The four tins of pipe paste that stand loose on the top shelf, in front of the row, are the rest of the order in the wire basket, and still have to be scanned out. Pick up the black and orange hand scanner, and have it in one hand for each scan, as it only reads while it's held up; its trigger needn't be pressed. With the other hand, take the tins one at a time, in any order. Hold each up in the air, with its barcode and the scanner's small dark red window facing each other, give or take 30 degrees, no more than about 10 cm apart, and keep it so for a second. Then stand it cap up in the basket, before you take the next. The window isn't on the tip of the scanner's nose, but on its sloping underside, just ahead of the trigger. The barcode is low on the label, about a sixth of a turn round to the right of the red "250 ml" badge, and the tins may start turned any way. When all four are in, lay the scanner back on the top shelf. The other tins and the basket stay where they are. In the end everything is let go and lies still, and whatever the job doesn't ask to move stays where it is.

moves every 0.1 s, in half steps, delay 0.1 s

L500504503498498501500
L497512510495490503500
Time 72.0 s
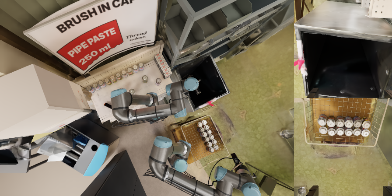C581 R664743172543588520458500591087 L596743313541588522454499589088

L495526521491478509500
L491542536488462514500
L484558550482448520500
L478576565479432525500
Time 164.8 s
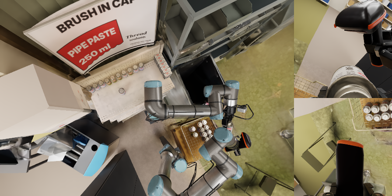C581 R648718200566567466496548588039 L642726231513550415423451460066

hold
hold
hold
L508512497501502502490
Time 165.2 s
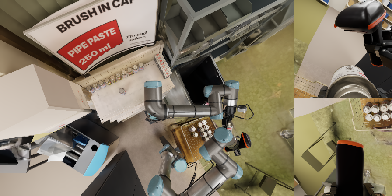C581 R648718200566567466496548588039 L642726231513550415423451460066

L530542486507504503490
L564590469513506505490
L602650447523510508490
L636716423531514510490
L614686433527512507490
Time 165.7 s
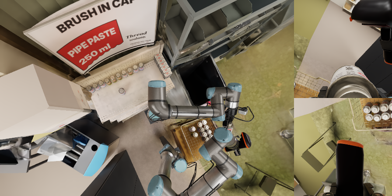C581 R648718200566567466496548588039 L648735228510555417423452459066

L628738411533516508490
L593682431526512506490
L609744405535516507490
L581692425528512505490
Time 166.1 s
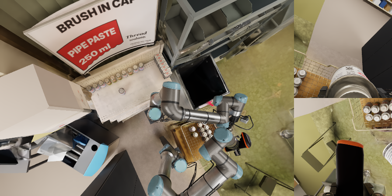C581 R648718200566567466496548588039 L663761219503565424422454458066

L594766394536516506490
L568708417530512504490
L575786388538516502490
L553724413530514501490
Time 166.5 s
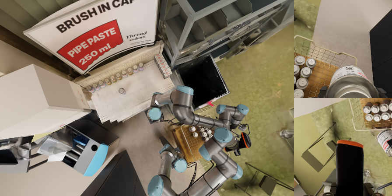C581 R648718200566567466496548588039 L673789209497575434420458456066

L551800385539518499490
L535734411530514501490
L524808389539518497490
L514738416530514498490
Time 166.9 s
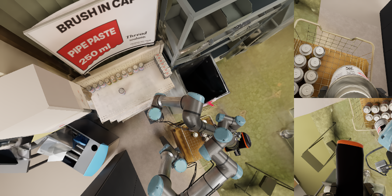C581 R648718200566567466496548588039 L680824195492585447417465456066

L500804400538518495490
L495732425529514496490
L477790413537518493490
L479722436528514495490
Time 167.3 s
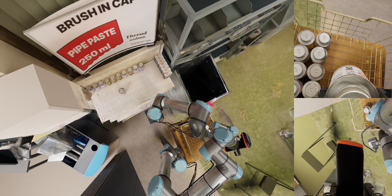C581 R648718200566567466496548588039 L681853186491591459414472457066

L462770429536518492490
L467704450527514493490
L450740447530516491490
L439754452533518488490
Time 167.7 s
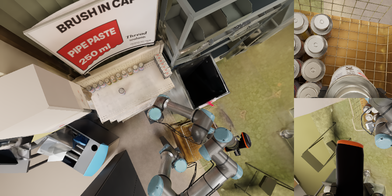C581 R648718200566567466496548588039 L677882178491596472411480460066

L447706464525514490490
L442704470526514489490
L445676478522512489490
L452642485519510492490
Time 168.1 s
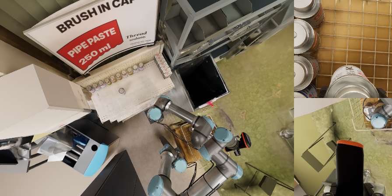C581 R648718200566567466496548588039 L671908173494598484407488464066

L466598490513508494490
L479560495508504497490
L489532498
L494516499
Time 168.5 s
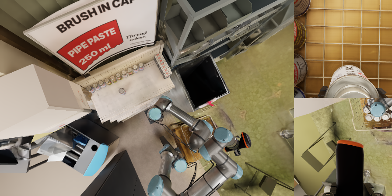C581 R648718200566567466496548588039 L666922172496599490406493467066

L497508500
L499506498
hold
hold
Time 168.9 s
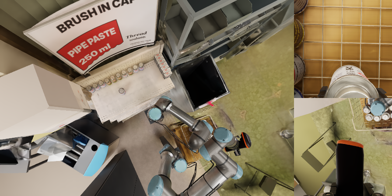C581 R648718200566567466496548588039 L666923172496599491406493467066

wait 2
L500500500
L500502500
L500504500
L500506500
L500506500
L500506500
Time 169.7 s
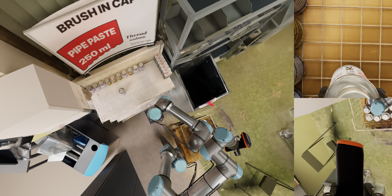C581 R648718200566567466496548588039 L666924171496599491406493467066

L500506500
L500506500
L500506500
L500506500
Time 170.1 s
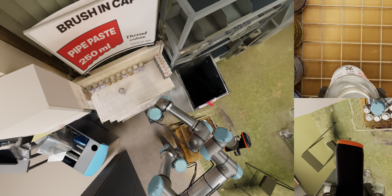C581 R648718200566567466496548588039 L666925171496599491406493467066

L500506500
L500506500
L498506501
L498506501
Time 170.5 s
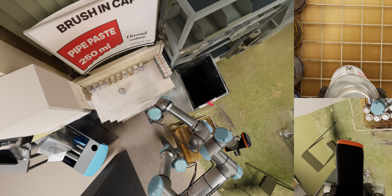C581 R648718200566567466496548588039 L666926171496599491406493467066

L500500500
hold
L498498501
hold
L498498501500500500522
L498496501500500500522
L498494501500500500522
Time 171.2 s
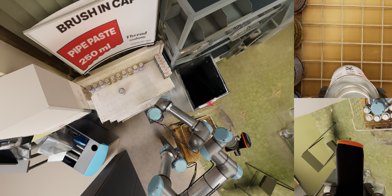C581 R648718200566567466496548588039 L666926171496599490406493467066

L500492500500500500522
L502446503500500500521
L506400508500500500505
L504358517
